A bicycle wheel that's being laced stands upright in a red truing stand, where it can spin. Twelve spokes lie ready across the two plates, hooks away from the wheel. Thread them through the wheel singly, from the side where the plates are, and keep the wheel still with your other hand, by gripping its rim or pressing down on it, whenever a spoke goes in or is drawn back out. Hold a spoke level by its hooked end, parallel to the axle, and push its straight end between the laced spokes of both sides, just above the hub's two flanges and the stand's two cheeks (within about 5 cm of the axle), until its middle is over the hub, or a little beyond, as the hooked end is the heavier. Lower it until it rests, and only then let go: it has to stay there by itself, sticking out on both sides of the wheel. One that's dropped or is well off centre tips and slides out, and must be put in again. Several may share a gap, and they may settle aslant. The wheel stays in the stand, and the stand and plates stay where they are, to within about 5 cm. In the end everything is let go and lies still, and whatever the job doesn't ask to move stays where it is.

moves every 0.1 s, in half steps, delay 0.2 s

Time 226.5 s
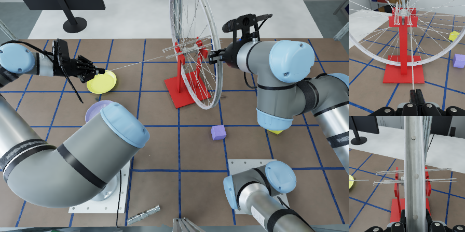C563 R534614370473565571594500535024 L427645376579554531536500407004

hold
hold
hold
hold
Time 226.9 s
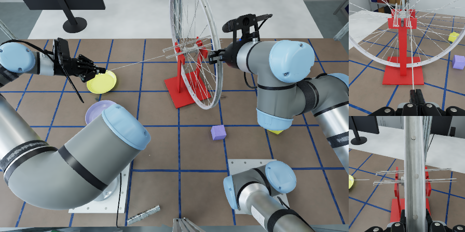C563 R534614370473565571594500535024 L428645376579554531536500407004

hold
L508502504
L520502508
L532502512
L540502513
L544502513498500502496
L546502513
L548502515
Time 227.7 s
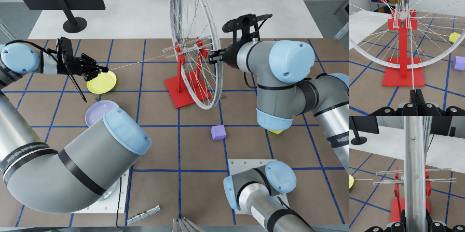C563 R534614370473565571594500535024 L431645377578554531536500407004

L546502513
L546502515
L546502515
L546502515
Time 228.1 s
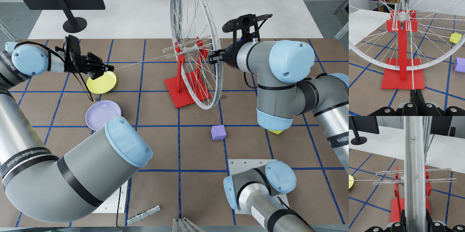C563 R534614370473565571594500535024 L437645379578555531536500407004

L548504515
L548504515
L548504515
L548504517
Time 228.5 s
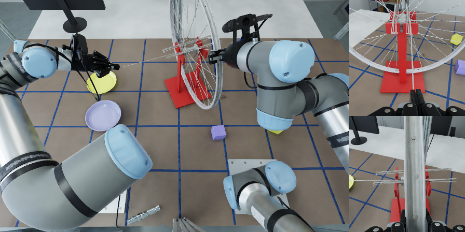C563 R534614370473565571594500535024 L442645381578555531536500407004

L544504515
L544504515
L544504515
L546504515
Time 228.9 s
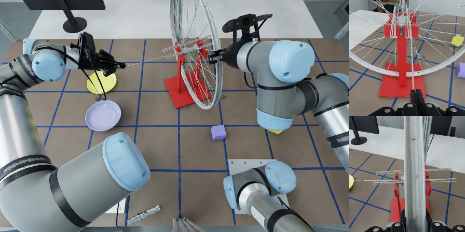C563 R534614370473565571594500535024 L448645383578555531536500407004

L546502515
L546502517
L546502517
L546502517
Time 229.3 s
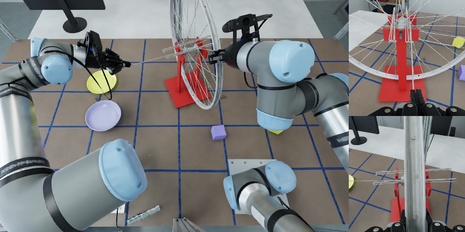C563 R534614370473565571594500535024 L454645386578555531536500407004

L544502515
L544502515
L544502515
L546504515
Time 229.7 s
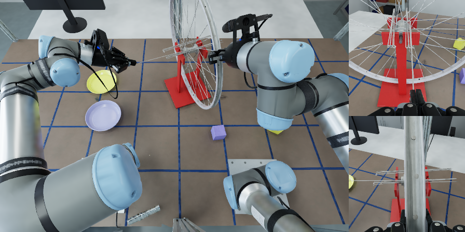C563 R534614370473565571594500535024 L459645388578555531536500407004

L546504515
L546504515
L546502517
L546502517
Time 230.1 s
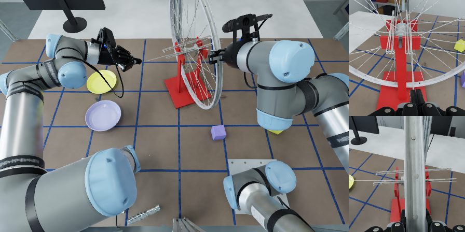C563 R534614370473565571594500535024 L464645389578555531536500407004

L544502515
L544504515
L544504515
L544504515
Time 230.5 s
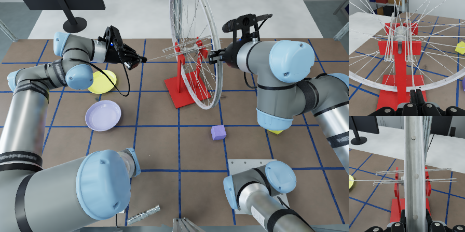C563 R534614370473565571594500535024 L469645392578555531536500407004

L546504515
L546504515
L546504517
L546504517
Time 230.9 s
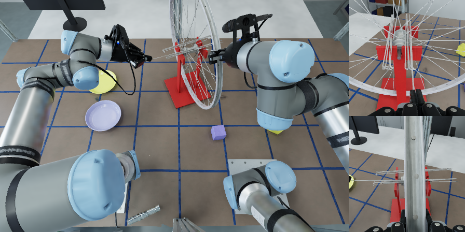C563 R534614370473565571594500535024 L475645394578555531536500407004

L542502515
L542502517
L542500517
L544502517
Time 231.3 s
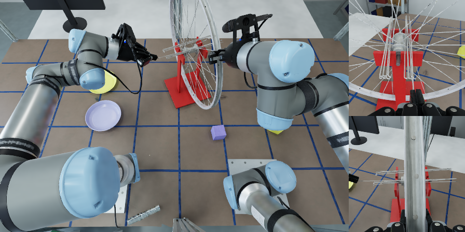C563 R534614370473565571594500535024 L481645396578555531536500407004

L542502515
L540502515
L536502513
L534500513
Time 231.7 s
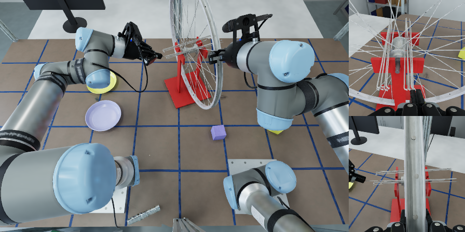C563 R534614370473565571594500535024 L486646398578555531536500407004

L530500512
L528500512
L524502510
L522502510
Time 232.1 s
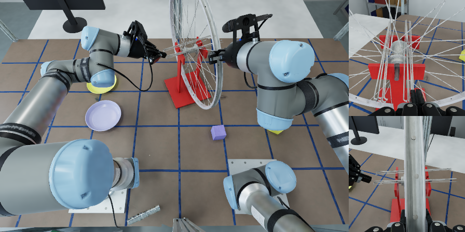C563 R534614370473565571594500535024 L489645399578555531536500407004

L516502508
L514502508
L510504510
L508504510
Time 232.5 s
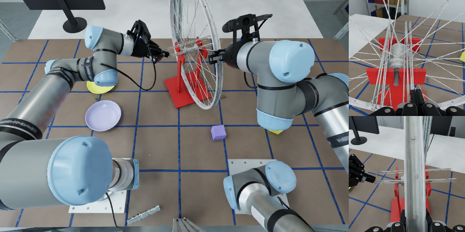C563 R534614370473565571594500535024 L492645400578555531536500407004

L506506512
L506506512
L506506510
L504504510
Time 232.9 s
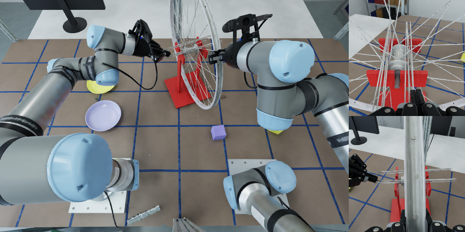C563 R534614370473565571594500535024 L493646401578555531536500407004

L504504508
L504504508
L504504508
L504504508
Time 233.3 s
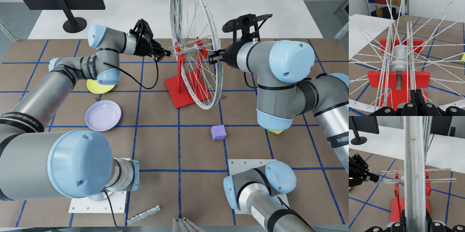C563 R534614370473565571594500535024 L494646402578555531536500407004

L504504508
L504504508
L502504506
L502506506
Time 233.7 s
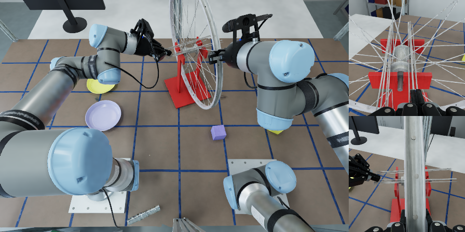C563 R534614370473565571594500535024 L494647403578555531536500407004

L502506504498498502496
L502508502
L502508502498498504496
L502506502
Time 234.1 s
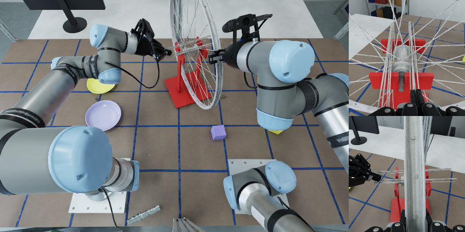C563 R534614370473565571594500535024 L494647404578555531537500407004

L500504502
hold
hold
hold
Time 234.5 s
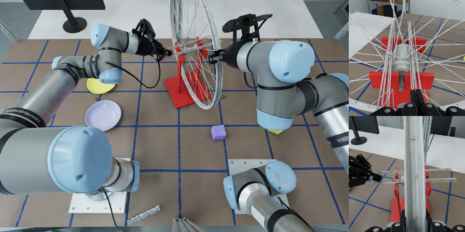C563 R534614370473565571594500535024 L495647404577556531537500407004

L500504500
hold
hold
hold
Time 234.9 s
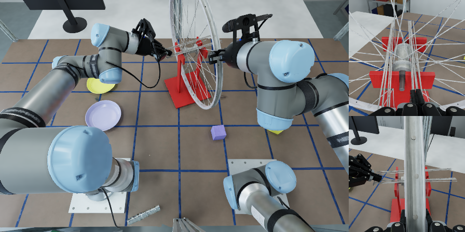C563 R534614370473565571594500535024 L494648404577556531537500407004

hold
hold
L500500500500502500514
L500500500500502500509
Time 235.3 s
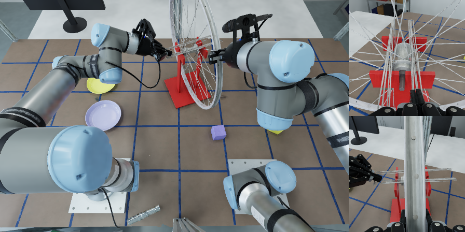C563 R534614370473565571594500535024 L495648404577556531537500407004

L500488498500502500509
L500474500500500500509
L498462500
L498452500
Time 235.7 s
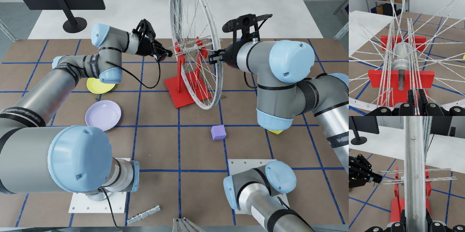C563 R534614370473565571594500535024 L495648404577557530537499407015

L498458500
L498470502
L498480502
L498488502
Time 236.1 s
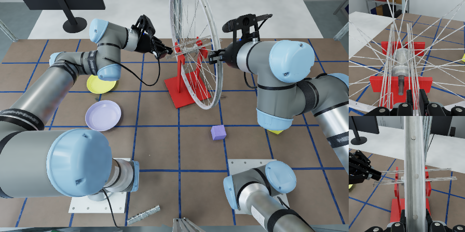C563 R534614370473565571594500535024 L495643404577557530537499407013

L498492502
L498494500
L498496500
hold
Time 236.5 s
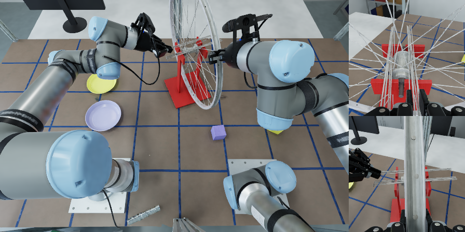C563 R534614370473565571594500535024 L495642404577557530537499407013

hold
hold
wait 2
R500500500500500500540 L494494498500500500540
R500500498500500500540 L488486496500500500540
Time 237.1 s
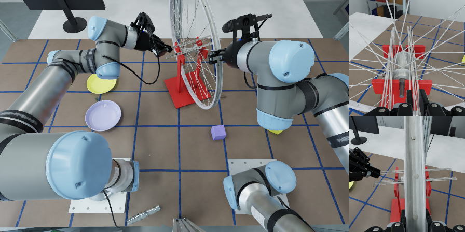C563 R534614370473565571594500535024 L494641404577556531537500407013

R504492490500500500540 L484478494500500500540
R508484482500500500540 L480472492500502500540
R510478474500500500540 L478470490500502500540
R512472470500500500540 L478470490500500500540
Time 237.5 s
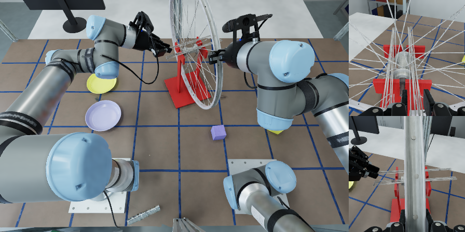C563 R534614369473565571594500535051 L493639403577557530537500407045

R514470468500500500529 L476470490500500500535
R513468466500500500524 L476470490500500500535
R515468464500500500524 L476470490500500500528
R515466464500500500515 L476470490500500500515
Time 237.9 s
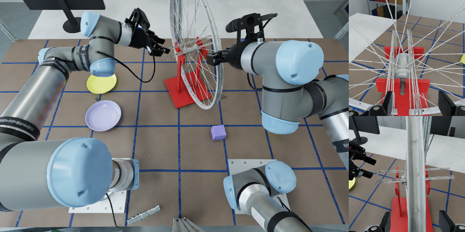C563 R536610365473565571594500535079 L490636402577557530537500407078

R512474472 L482476492
R508482482 L488482494
R504488490 L494490496
R502494494 L496494498
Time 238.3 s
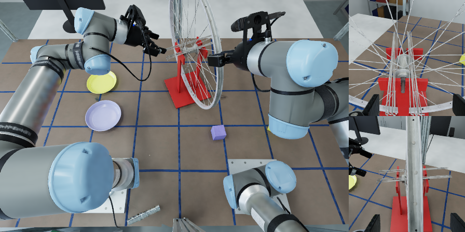C563 R537607361473565571594500535088 L487633401576557531537500407087

R502496498
hold
hold
hold
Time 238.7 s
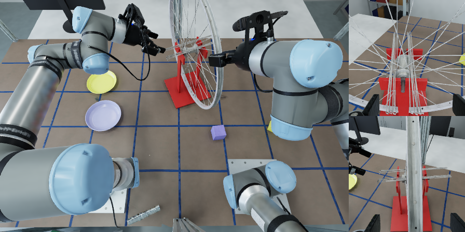C563 R537606361473565571594500535088 L487632401577557531537500407087

hold
hold
hold
hold
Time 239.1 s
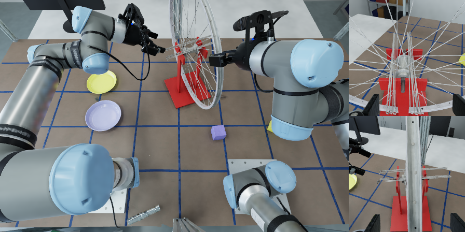C563 R537606361473565571594500535088 L487632401577557530537500407087

hold
hold
hold
hold
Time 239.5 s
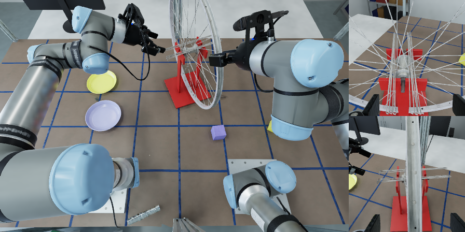C563 R537606361473565571594500535088 L487632401577557530537500407087

hold
hold
hold
hold
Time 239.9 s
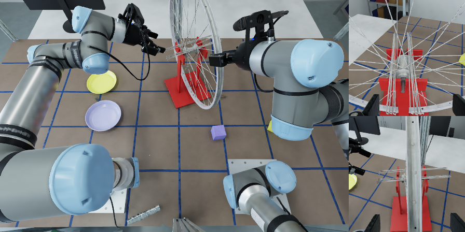C563 R537606361473565571594500535088 L487632401577557531537500407087

done
